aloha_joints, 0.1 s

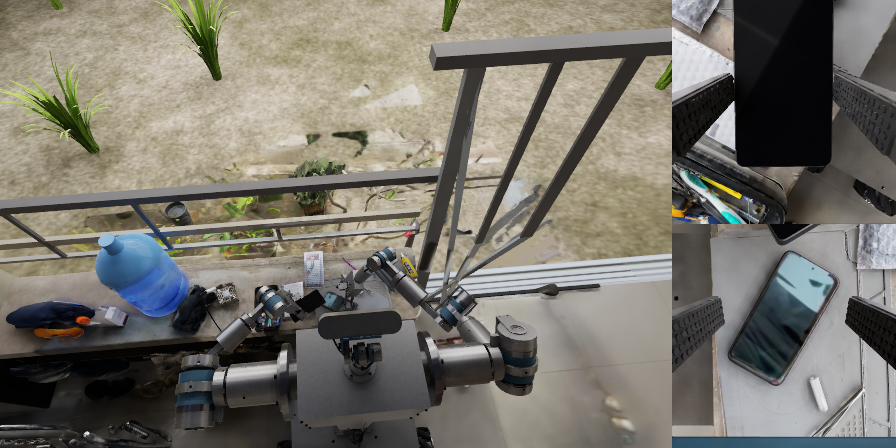R joints 138 -94 -133 -50 47 78 -57, 415 18 79, 0 37 -93, 100 0 0, 92. L joints -93 -76 139 -105 -15 77 10, 393 179 70, 16 -29 -94, -86 -50 1, 76. Camera -151 49 1602, 53 -3 -85, -8 -100 -2
[-1.621, -1.324, 2.419, -1.824, -0.266, 1.340, 0.168, 0.81, 2.408, -1.632, -2.327, -0.876, 0.819, 1.364, -1.003, 0.98]

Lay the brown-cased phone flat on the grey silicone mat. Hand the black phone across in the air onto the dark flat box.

[-1.730, -1.412, 2.463, -1.648, -0.356, 1.319, 0.359, 0.38, 2.403, -1.630, -2.327, -0.879, 0.818, 1.364, -1.000, 1.00]
